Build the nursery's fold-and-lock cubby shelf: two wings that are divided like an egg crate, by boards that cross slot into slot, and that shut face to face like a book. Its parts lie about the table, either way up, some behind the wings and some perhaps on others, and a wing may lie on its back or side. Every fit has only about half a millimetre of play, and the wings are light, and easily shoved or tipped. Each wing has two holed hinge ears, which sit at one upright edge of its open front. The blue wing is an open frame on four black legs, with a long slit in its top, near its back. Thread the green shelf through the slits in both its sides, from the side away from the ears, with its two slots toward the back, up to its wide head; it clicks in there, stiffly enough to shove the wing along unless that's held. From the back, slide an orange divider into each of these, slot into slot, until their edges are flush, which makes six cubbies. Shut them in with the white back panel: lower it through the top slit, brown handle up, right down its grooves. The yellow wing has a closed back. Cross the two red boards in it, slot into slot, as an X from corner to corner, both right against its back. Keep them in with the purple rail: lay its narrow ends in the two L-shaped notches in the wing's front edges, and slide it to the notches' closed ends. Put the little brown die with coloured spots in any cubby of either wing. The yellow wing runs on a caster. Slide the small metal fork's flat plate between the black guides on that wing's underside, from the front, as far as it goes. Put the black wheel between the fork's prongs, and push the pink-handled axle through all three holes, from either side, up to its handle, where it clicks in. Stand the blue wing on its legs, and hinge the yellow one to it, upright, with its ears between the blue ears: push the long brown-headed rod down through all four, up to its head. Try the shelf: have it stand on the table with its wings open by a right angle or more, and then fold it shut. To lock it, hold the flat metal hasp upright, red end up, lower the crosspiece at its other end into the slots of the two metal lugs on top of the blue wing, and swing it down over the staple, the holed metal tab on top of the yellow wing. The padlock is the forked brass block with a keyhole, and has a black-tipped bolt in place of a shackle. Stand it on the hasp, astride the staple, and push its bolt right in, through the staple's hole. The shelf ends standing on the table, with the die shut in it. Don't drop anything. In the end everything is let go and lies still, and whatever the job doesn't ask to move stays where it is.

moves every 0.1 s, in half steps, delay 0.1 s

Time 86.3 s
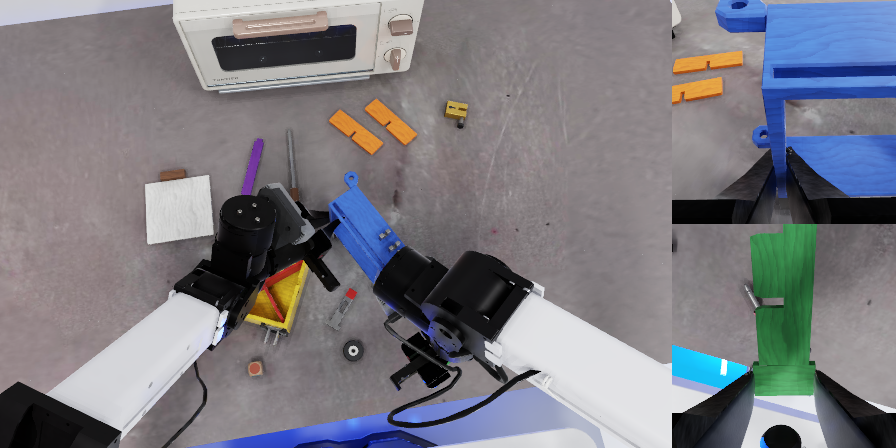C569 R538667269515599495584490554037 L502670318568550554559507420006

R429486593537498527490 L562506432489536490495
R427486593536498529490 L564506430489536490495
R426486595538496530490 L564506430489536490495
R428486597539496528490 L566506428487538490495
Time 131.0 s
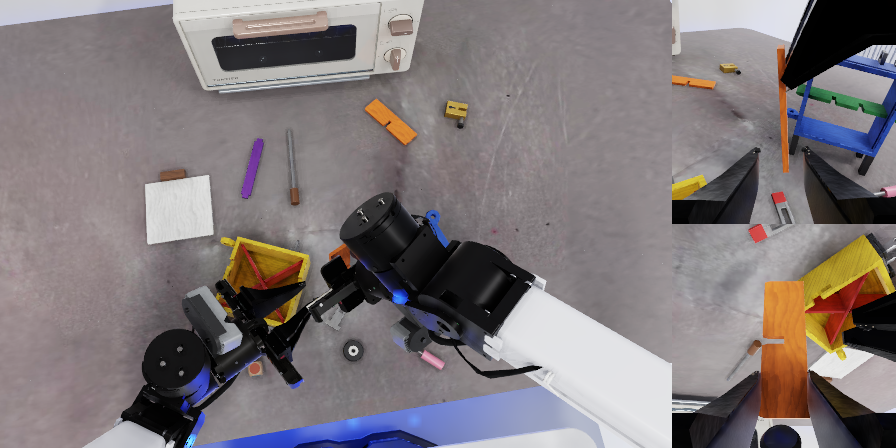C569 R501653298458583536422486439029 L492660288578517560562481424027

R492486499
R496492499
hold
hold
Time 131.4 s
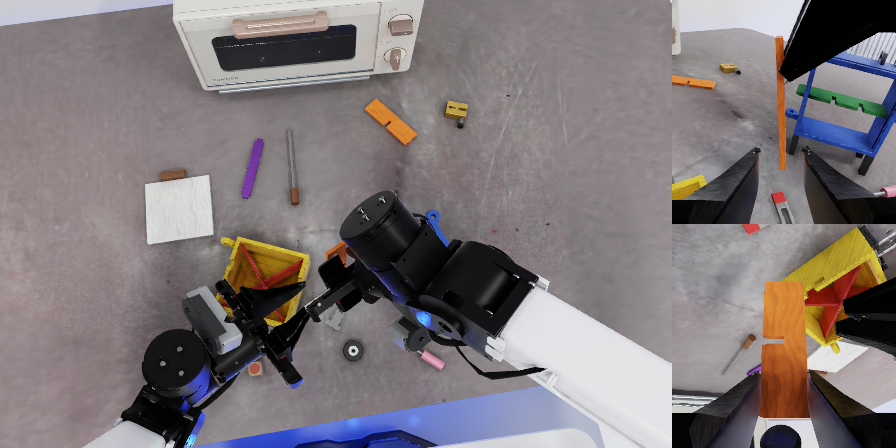C569 R500652298456582536422485439029 L492660288578517560562481424027

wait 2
L511504508498498498500
L520508513
L516506514499498496500
L513504512
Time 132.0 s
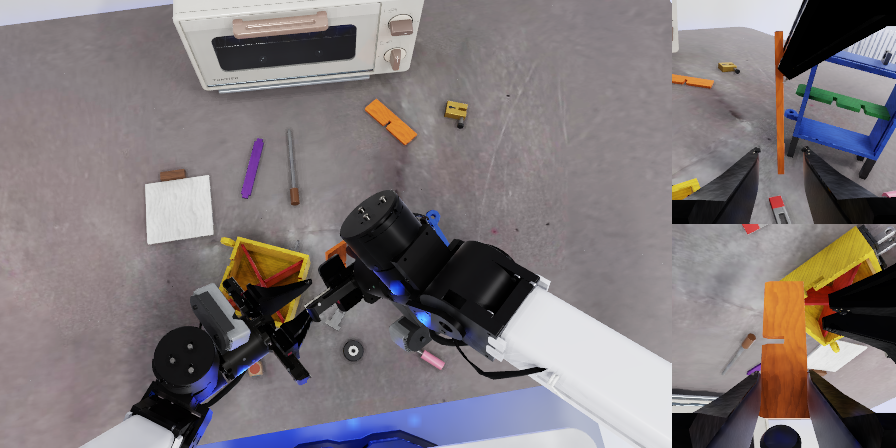C569 R500651298456582536423485439029 L494661289578517560563480425027

L513502512
L514502512
L509502509
L509502507
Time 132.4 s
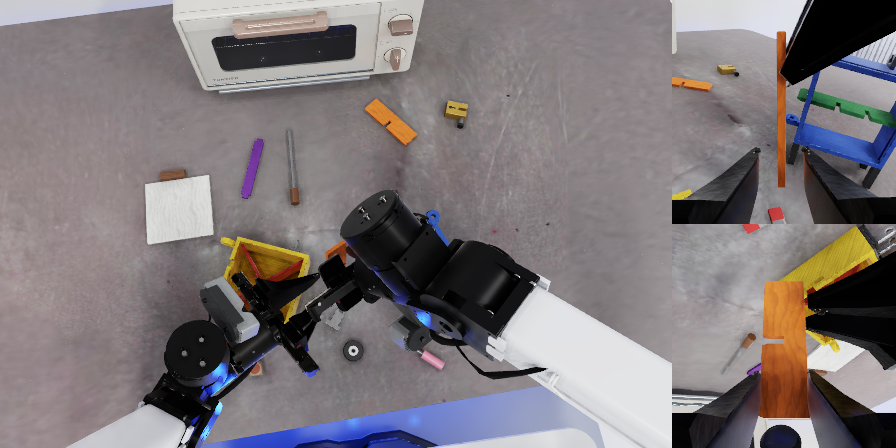C569 R500651298456582536422485439029 L497661291578516561563479425027

L511504508
L511504510
L505504507
L501502504
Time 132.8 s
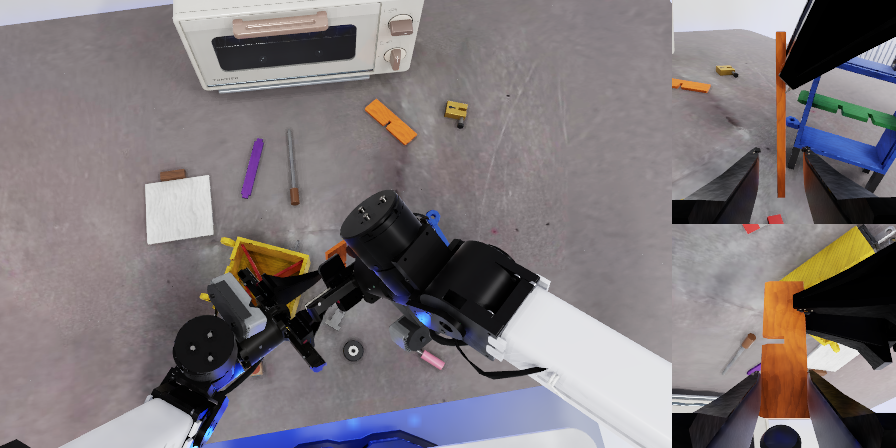C569 R500651298456582536422485439029 L499662293578516561563479425027

hold
L502502500498500500473
L500502500498500500473
L500502500498500500488
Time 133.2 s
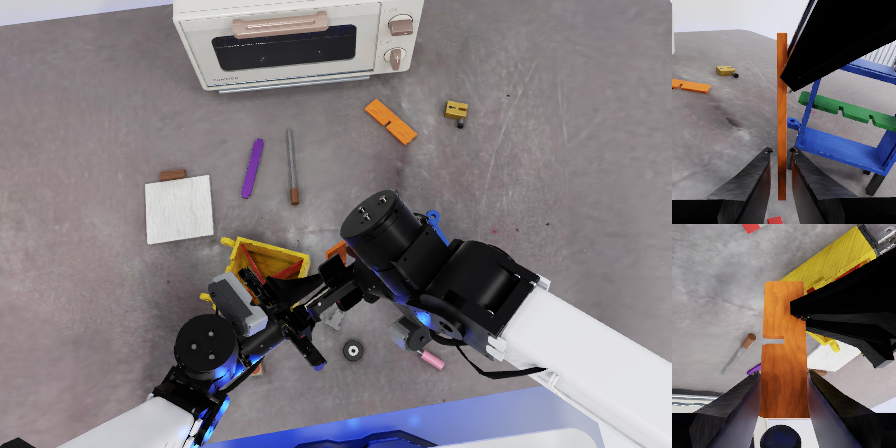C569 R500651298456582536422485439029 L499662293578516561563479425009

hold
hold
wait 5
R500500500500500500518
R500500500500500500518
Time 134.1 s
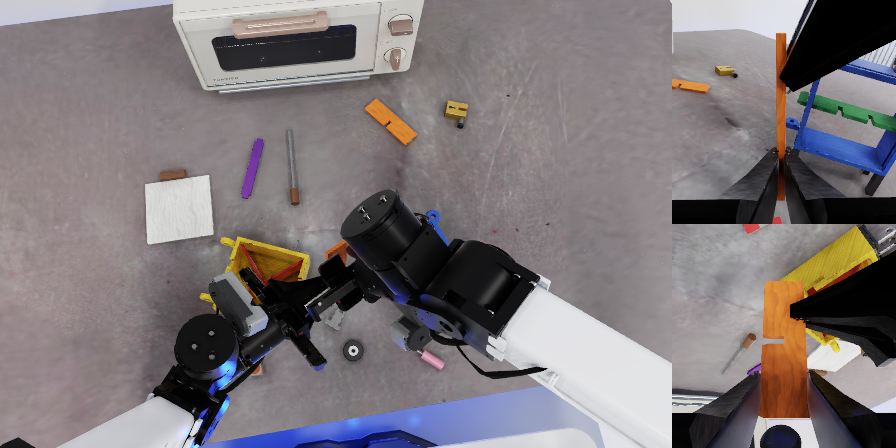C569 R500651298456582536422485439031 L499662293578516561563479425004

R500500500500500500512
hold
hold
hold
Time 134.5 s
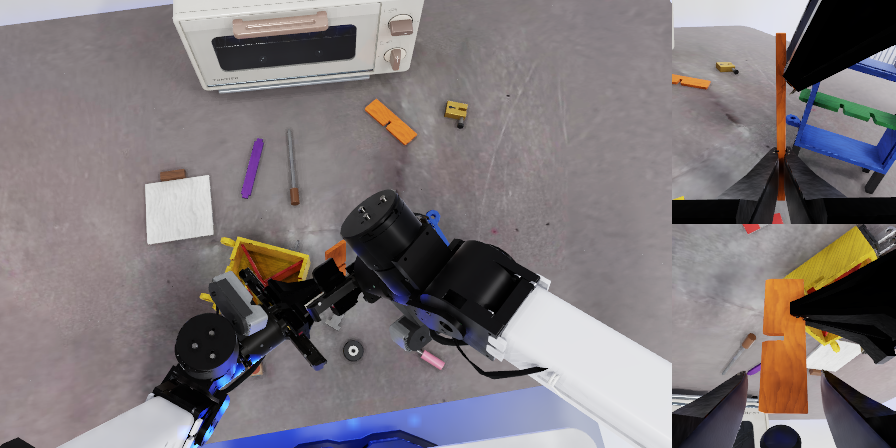C569 R500651298456582536422485439046 L499662293578517561563478425004

hold
R509482491
R518466484
R531452482492512503500 L490498486504502501497
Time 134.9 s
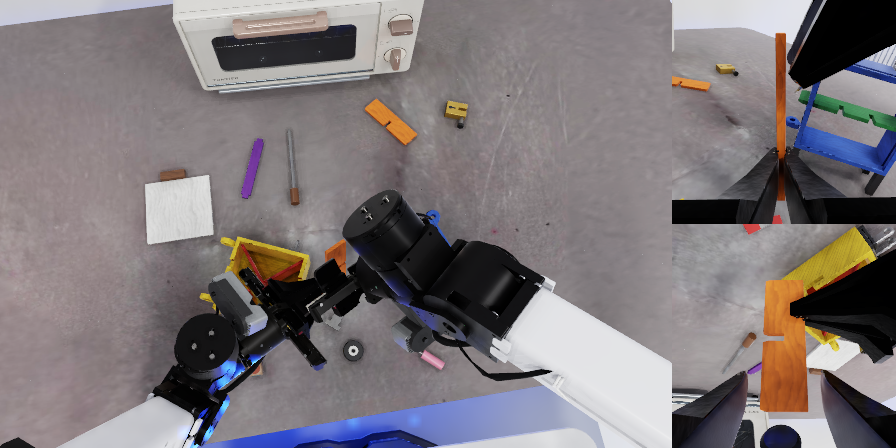C569 R501649297455582536423485439046 L499662293578516561563478425004

R537452481483524506500 L480496473506504501497
R538466487474542511500 L514496454516514498497
R535482495468554514500 L555500441527524496497
R530496500466560513518 L590510448531526496497
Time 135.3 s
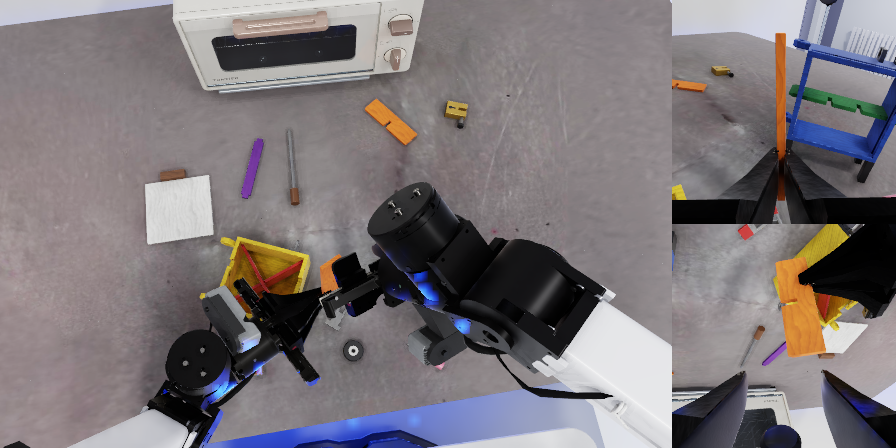C569 R506640295457583535415474455046 L499663287580513558560482422004

R528498502466562515519 L604510466533524494497
R526500504468564516510 L593518487527516496497
R524502505468564516500 L575528496519512497497
R523504507470564514500 L552528505510506497497
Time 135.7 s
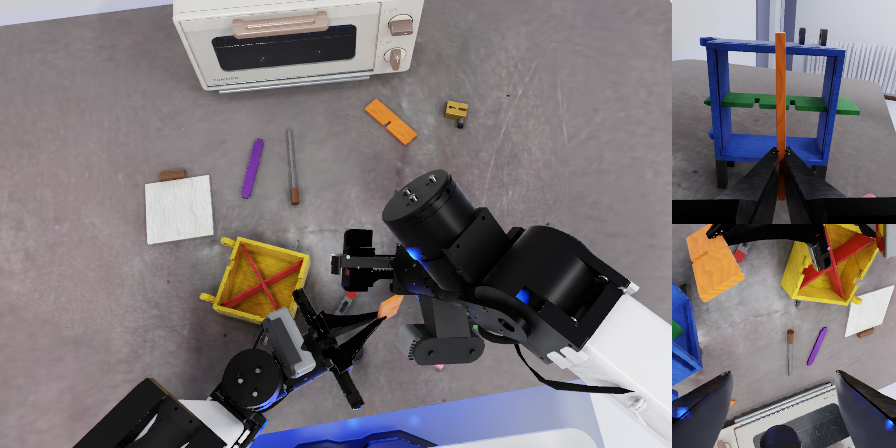C569 R511638295461585535408460496064 L518667282588502547547496412004

R521506507470566514500 L537526507506504499497
R521508507470566514500 L523514507
R521508507470566516500 L518506504
R522506505472566516500 L510502501
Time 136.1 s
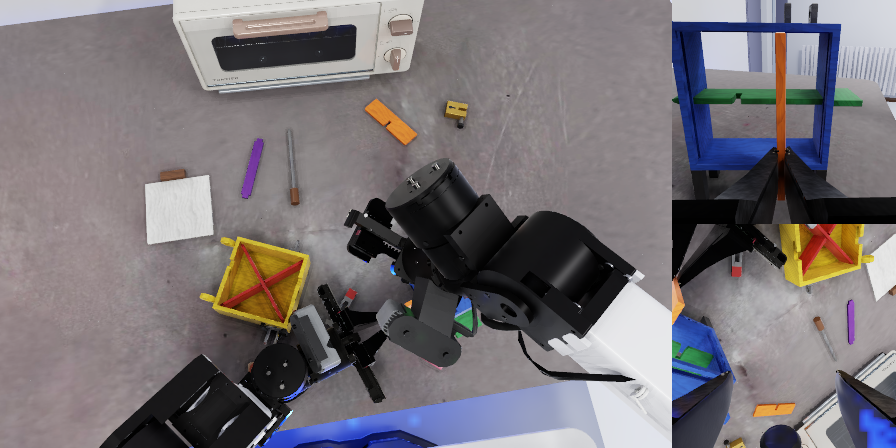C569 R515638296467588534420455539064 L524671283590498545544499410005

R520506505472566514500 L505508497
R519506507474566515500 L503510496
R519508507474566515500 L503508496
R519508507476568515500 L502506498
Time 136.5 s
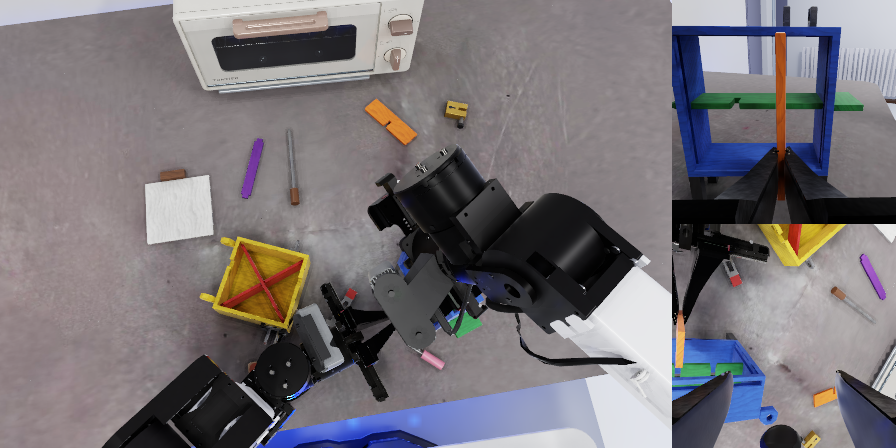C569 R519638298472590532448457574064 L525671283590498545545499410005

R517508506476568515500 L500506498
R517508506476568515500 L500506498
R517508506478568513500 L500504498
R517508506478568513500
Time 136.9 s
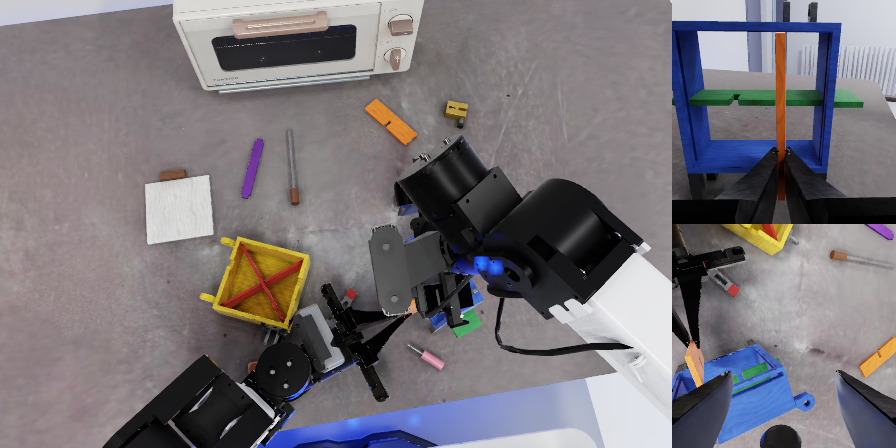C569 R522639299476592530487466593064 L525671283590499544544499410005

R517510506480568513500
R517510506480570513500
R517510508480570511500
R517512508482570512500
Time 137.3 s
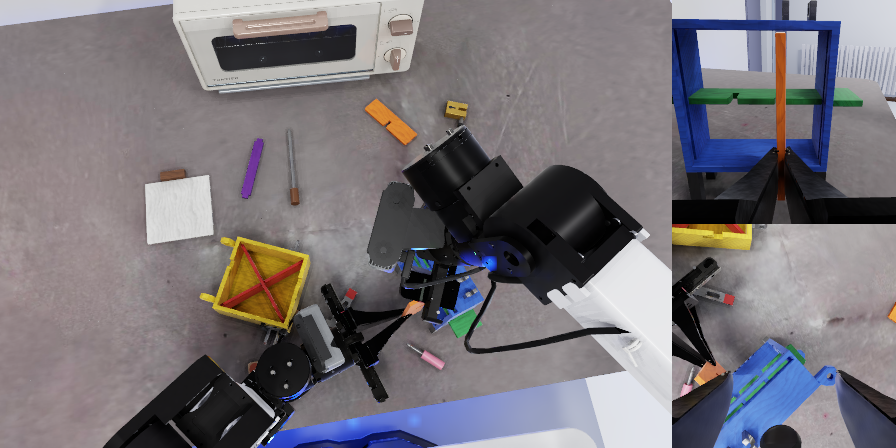C569 R525640299481594528530479593064 L525672283590499544544499410005

R517514508482570512500
R517518510484570512500
R517522510484570510500
R513526510487562508500
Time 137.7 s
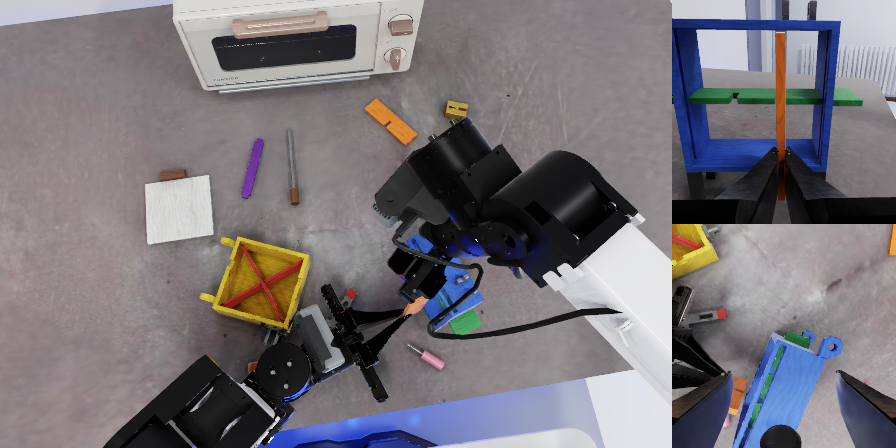C569 R528642301485596525568492573064 L525672283590499544544499410005

R511532510487556506500
R509536511492540503500
R504536513496526501500
R503524510500512500500
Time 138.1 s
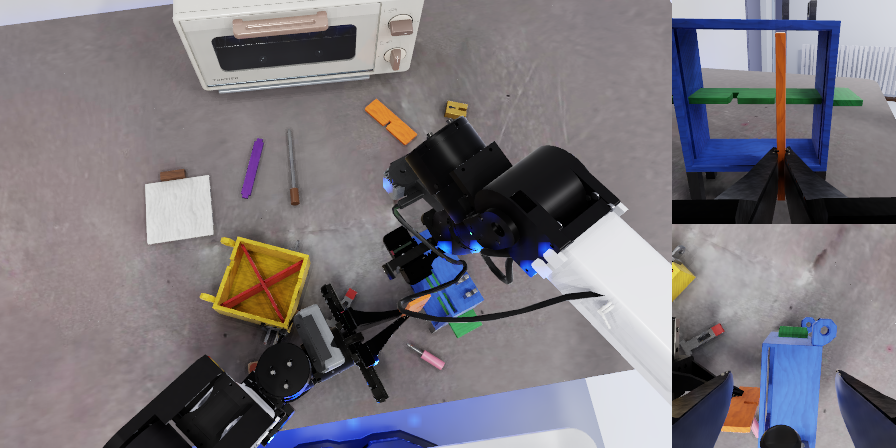C569 R530647302488597522587499550064 L525672283590499544544499410005

R503512508
R503506506
R503506505
R503506505
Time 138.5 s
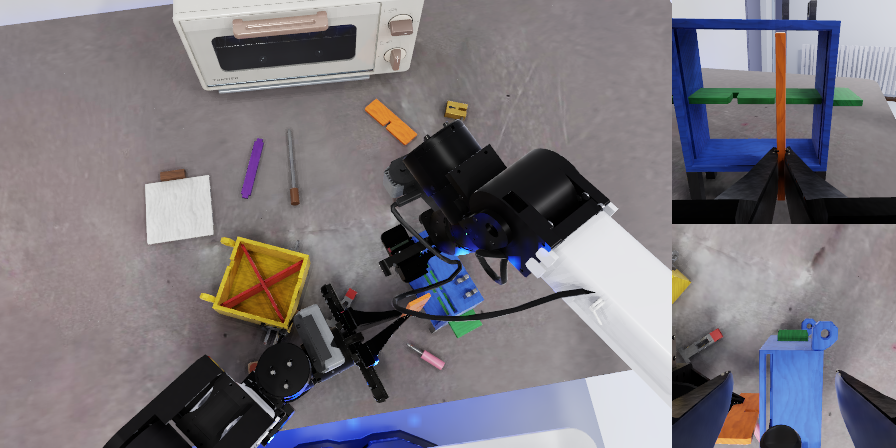C569 R529649302488597522588500547064 L525672283590499544544499410005

R503506505
R504504503
hold
hold
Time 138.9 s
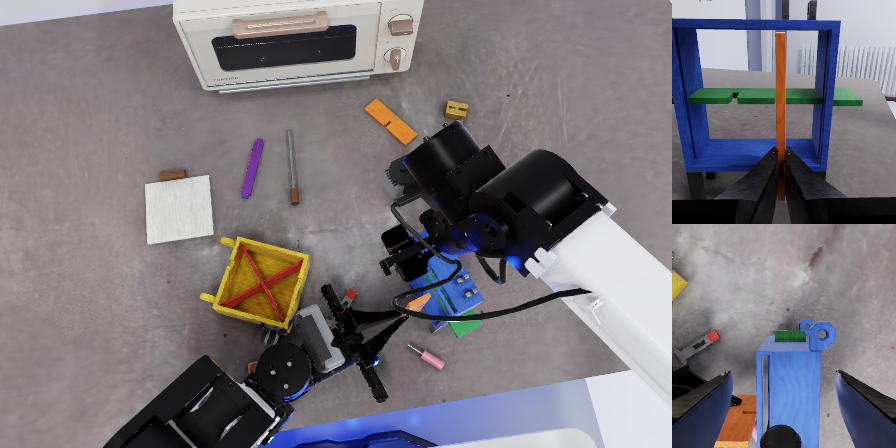C569 R530649302489597522588499547064 L525672283590499544544499410005

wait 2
R499512504
R499522506
R499518506
R497514506
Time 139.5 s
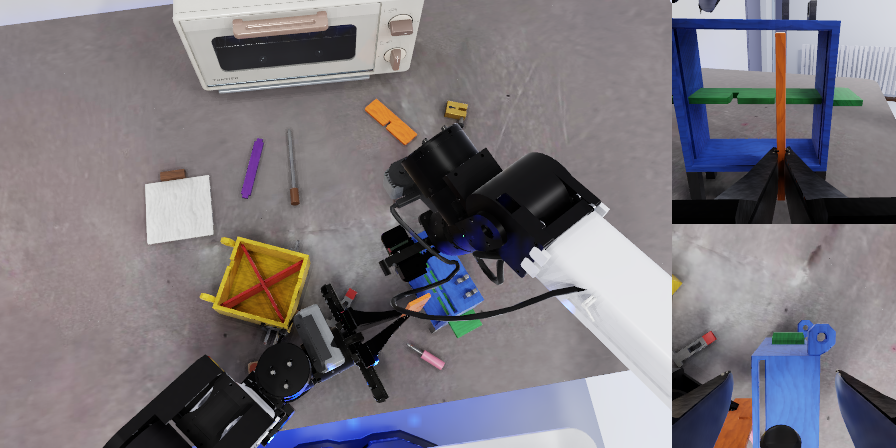C569 R530652303490597522589499546064 L525672283590499544544499410005

R497514504
R497516504
R497510504
R495510503
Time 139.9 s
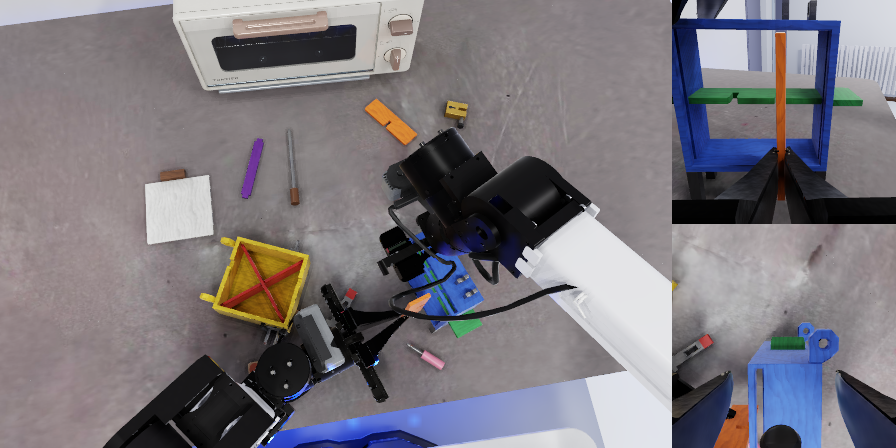C569 R530654304490597522589499546064 L525672283590499544544499410005

R496512501
R498514502
R498508502
R498504502
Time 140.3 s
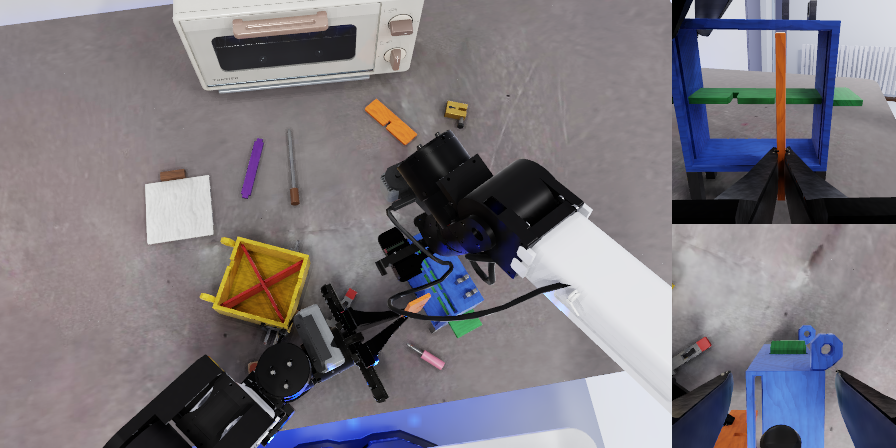C569 R529656304489597523589499546064 L525672283590499544544499410005

R500502502500500502469
R500502500500500502469
R498500498500500502482
R498500498500500500489
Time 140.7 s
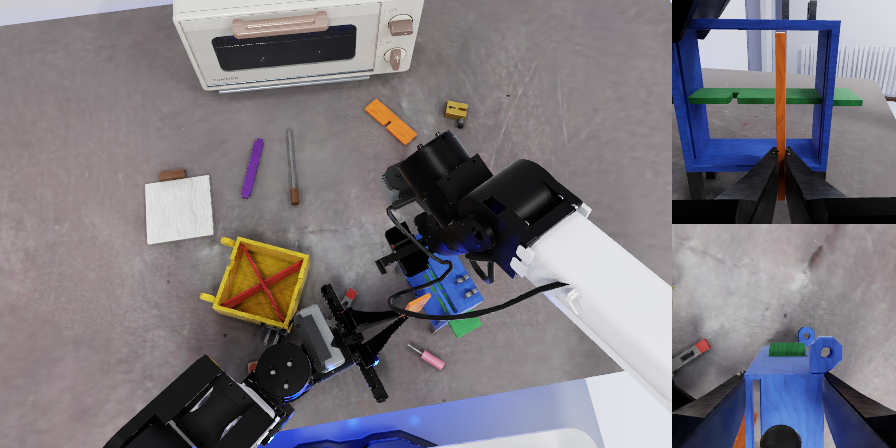C569 R529657305489597523589499546046 L525672283590499544544499410005

R498500500500500500488
R500500500500500500488
hold
R500502500
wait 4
L506498503
L509498507502498502496
L509498507
L507498507
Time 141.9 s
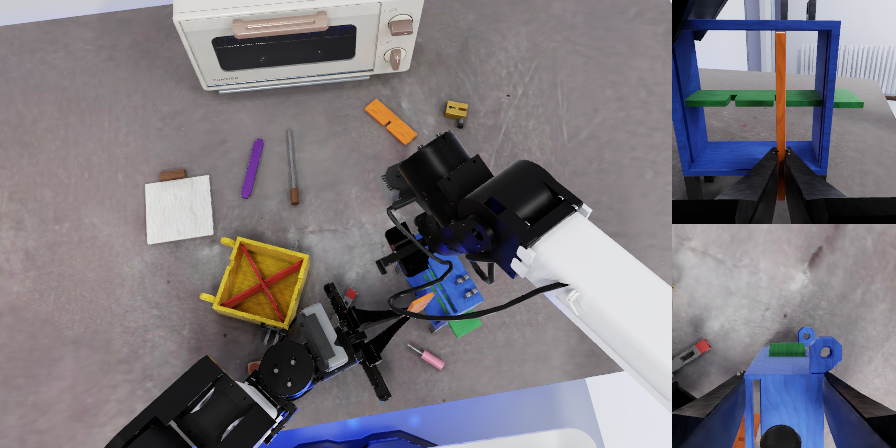C569 R529657305489597523589499546046 L526672284590500544544499410005

L507498507
L507498507
L503500505
hold
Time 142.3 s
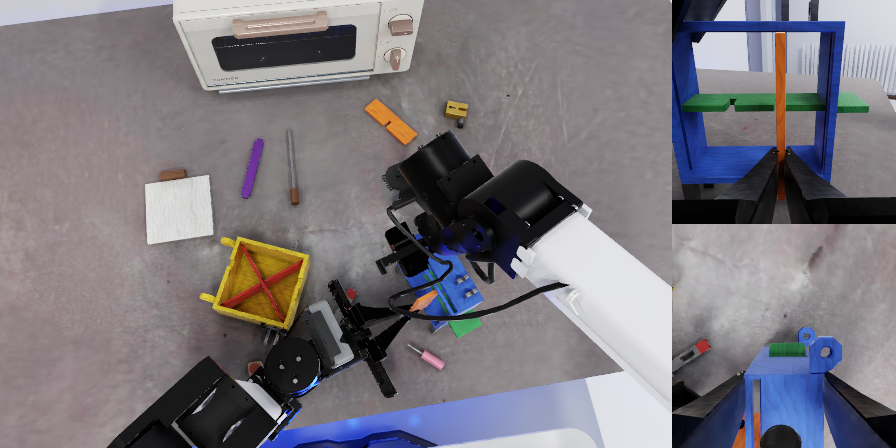C569 R529657305489597523589499546046 L528671285590500545545500410005

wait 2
L505500505
L511500506
L508500503
L507500505
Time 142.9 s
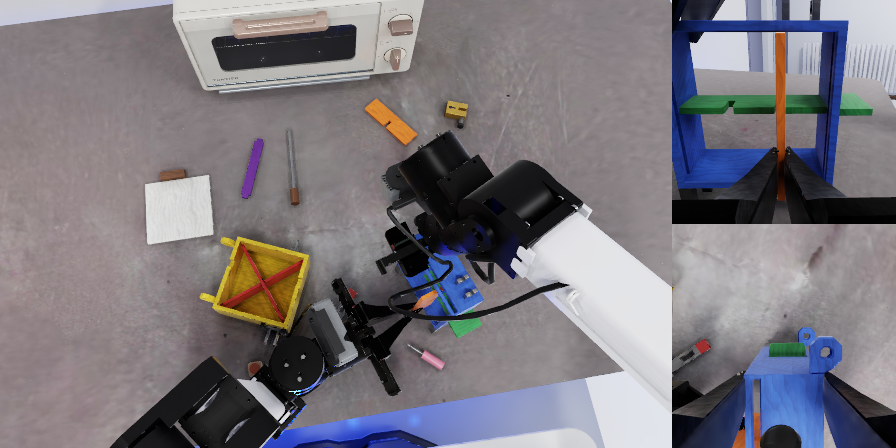C569 R529657305489597523589499546046 L529671285589500545545500411005

L511500508
L507500505
L507500505
L511500508
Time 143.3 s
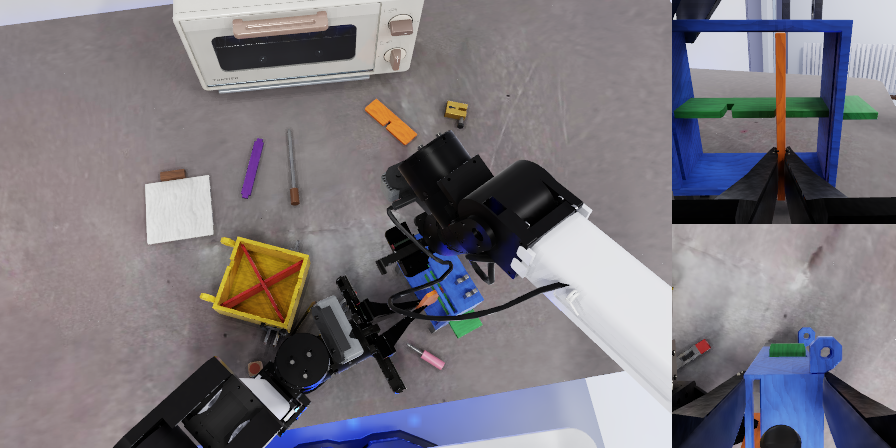C569 R529657305489597523589499546046 L531671286589500545545500411005

L507500505
L505500505
L507500505
L507500505
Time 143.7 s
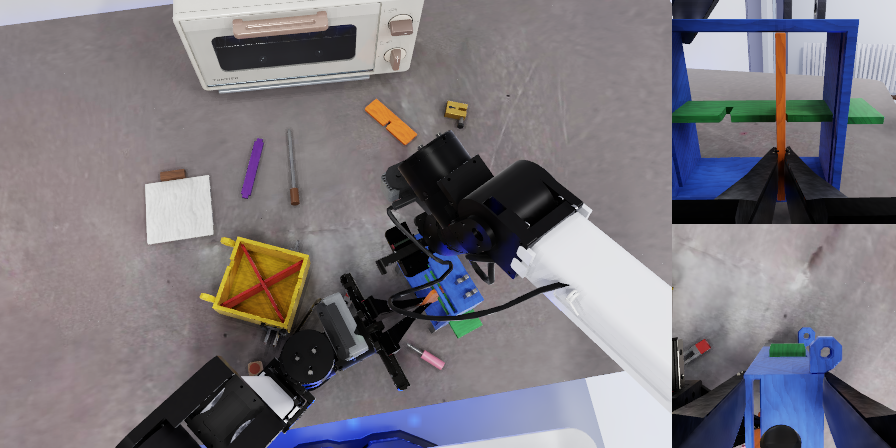C569 R529657305489597523589499546046 L532671287589500545545500411005

L507500505
L509500505
L511500506
L511500506
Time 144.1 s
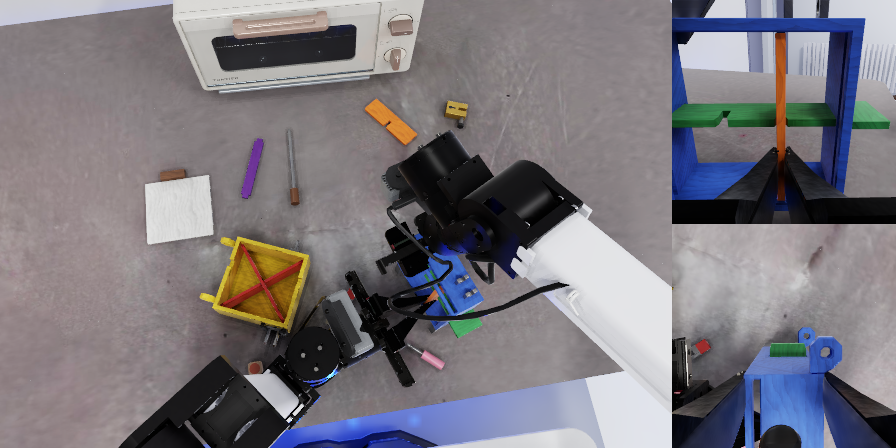C569 R529657305489597523589499546046 L534671288589500545545500411005

L511500508
L511500508
L509500507
L508500503
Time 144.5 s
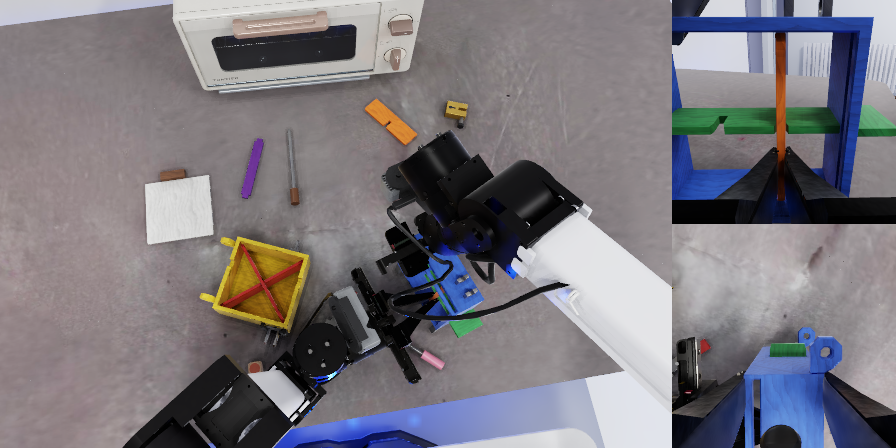C569 R530657305489597523589499546046 L536671289589500545545500411005

L506500503
L504500503
L500500500
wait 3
L500500500500500500517
L500500500500500500517
L500500500500500500512
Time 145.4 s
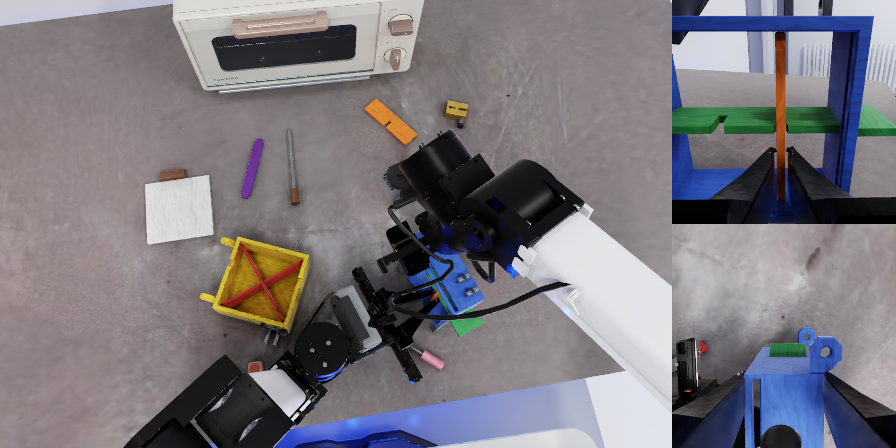C569 R530657305489597524589499546046 L536671289589500545545500411014

hold
hold
hold
hold
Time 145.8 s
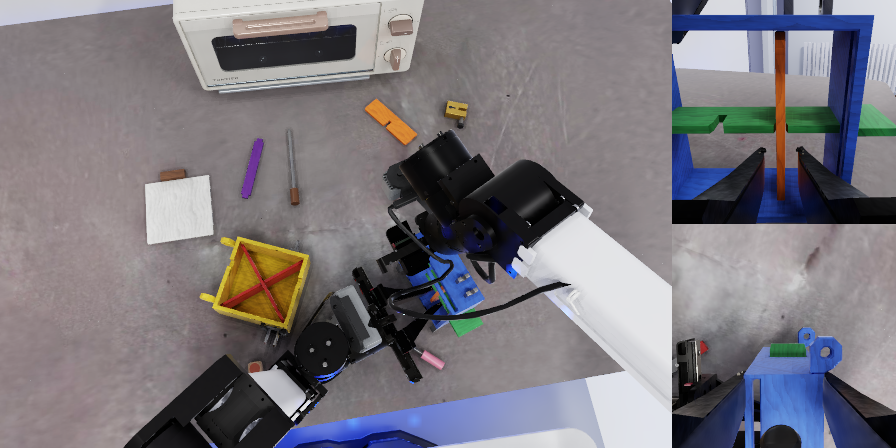C569 R530657305490597524589499545046 L536671289589500545545500411020

R498500498498498500519 L485500492
R498500498498498500519 L468500483
R503478494500500500513 L449494477500498500500
R507454495 L437488471498494502500
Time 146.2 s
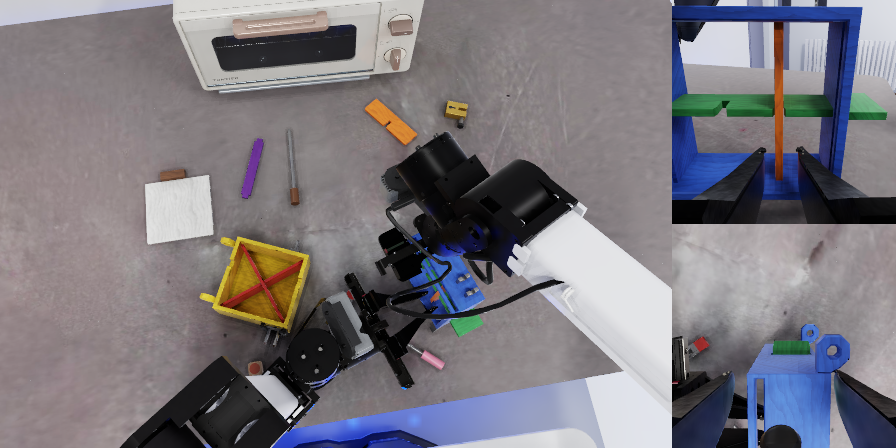C569 R530658304490597521589499546063 L532673287589502546546499411020

R512438516508496503500 L418472464493486505500
R517436537511492506500 L402460464491478507500
R515478579513486508500 L393454469489472509500
R511522611513482508500 L391458471484472512500
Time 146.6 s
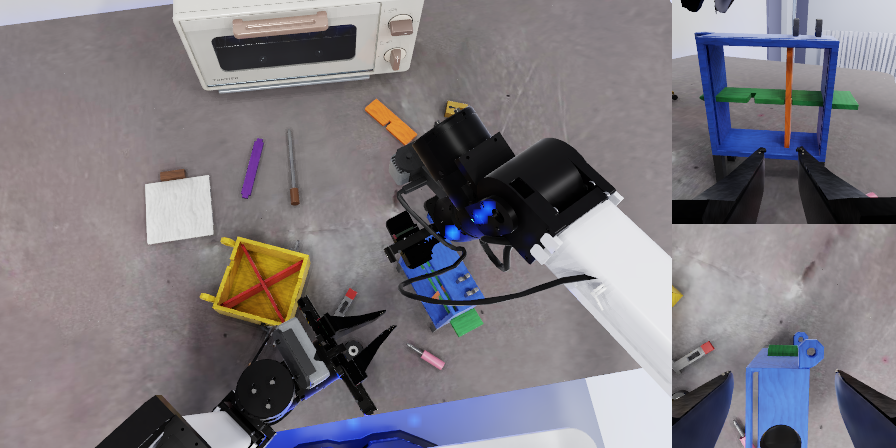C569 R531649309486596525588500548064 L515666279584507554554498416020

R505550626515480508488 L393456471482470514500
R501548627517480510489 L393462471480470513500
R499548627519480511494 L391466471478470515500
R497552625517480510500 L389468471477470517500
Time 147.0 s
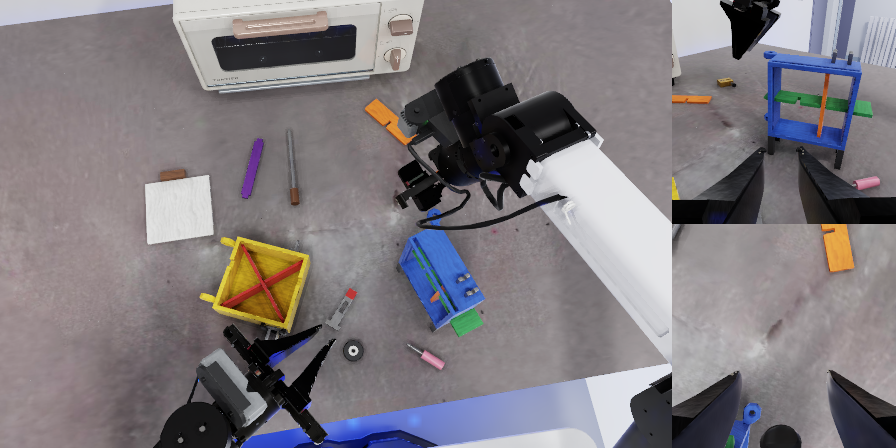C569 R533659331480593529583500556053 L495653273572516568569496428020

R495558621517480510500 L389474469475468519500
R496562617517482510500 L390474467473468519500
R493562598515484508500 L387472468473466519500
R489558581513486506500 L385472468475466517500
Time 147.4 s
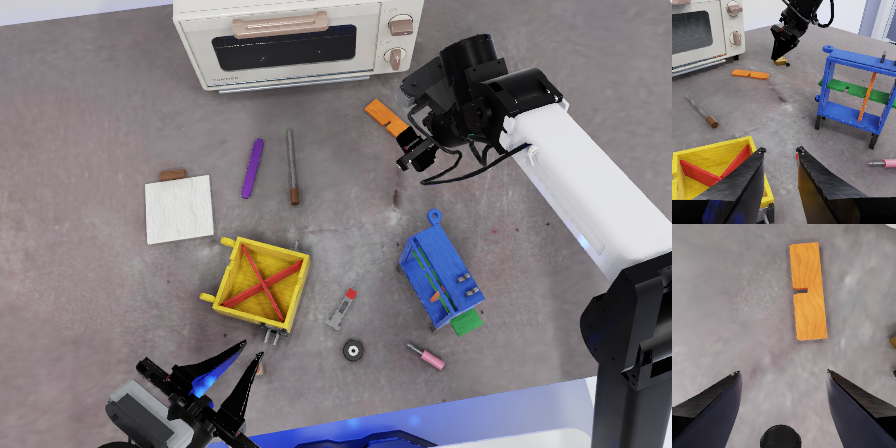C569 R533673353471590534577500564053 L474644268554530579583496445020

R488544555509490505500 L397484474478468515500
R487532535507492505500 L412492480480470515500
R493510519506496503500 L446508495484480512500
R496496514506498503500 L473518506491486507500
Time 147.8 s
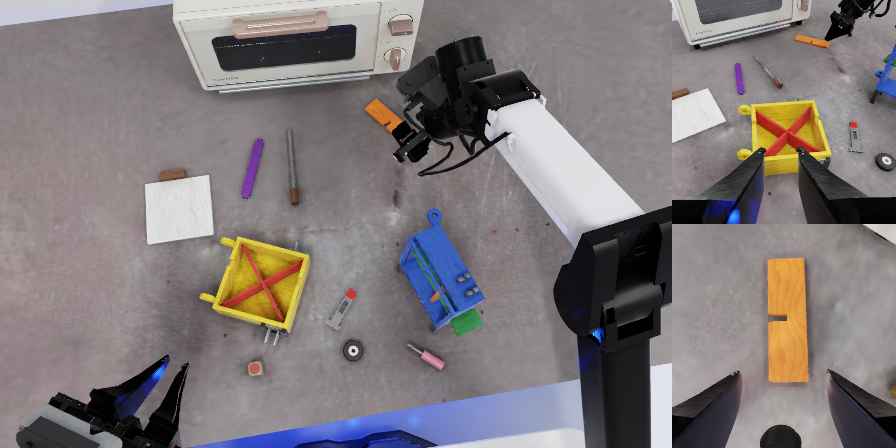C569 R532683361468588535574500568053 L455641264533545583593498464020

R499492510 L491514507497494504500
R499492508 L495498503
R499494508 L500490502
R501494506 L500488502
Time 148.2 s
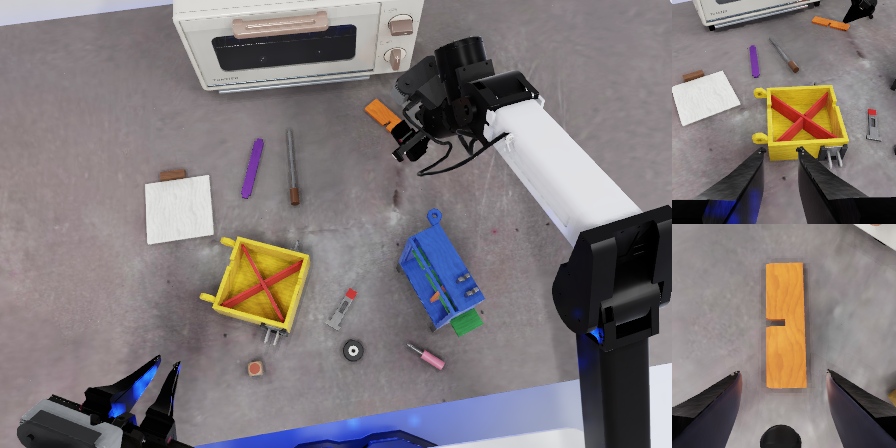C569 R532683362467587536573499568053 L453644264528550582595500468020

R499494506 L500488502
R497496504 L500488502
L502490502
L502494500
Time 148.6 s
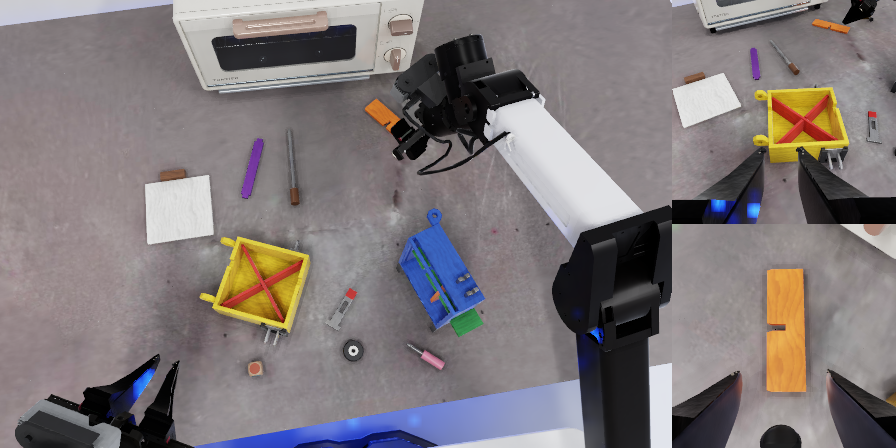C569 R531682362467587537573499568053 L453643265528549583595500468020

hold
hold
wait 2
R499514504
R497524506
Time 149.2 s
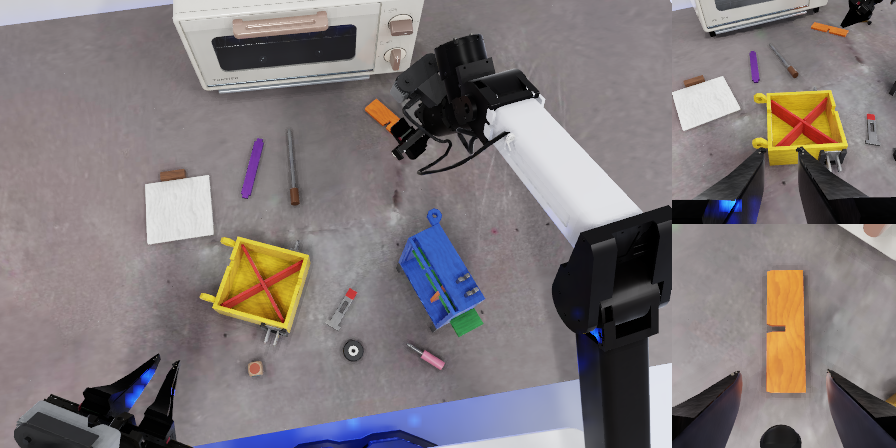C569 R531683363466587537573499568053 L453643265528548583595500468020

R497522504
R497518504
R497516504
R498518502
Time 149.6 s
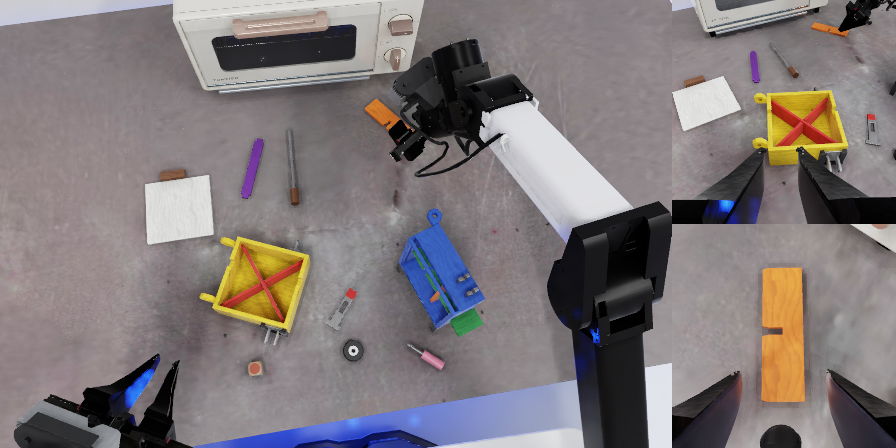C569 R531686364466587537573499569053 L453643265528548583595500468020

R498512502
R497510504
R498514502
R496514501
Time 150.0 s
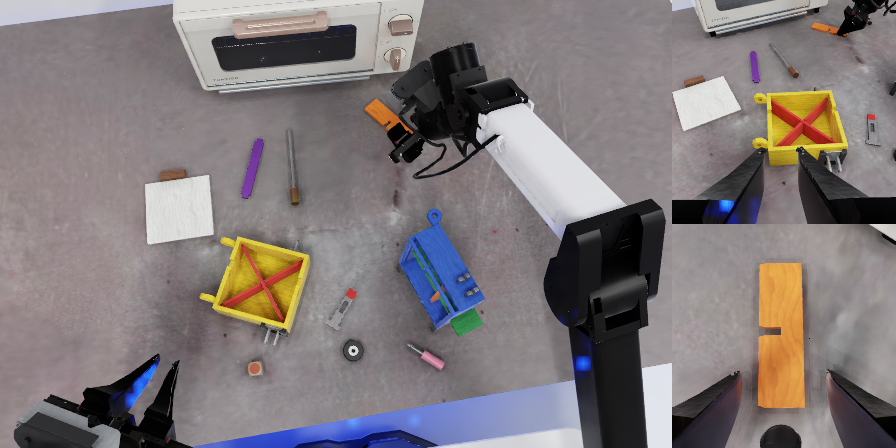C569 R530689364466587537573499569053 L453643265528548583595500468020

R496510501
R498506500
R500504498
R500504498
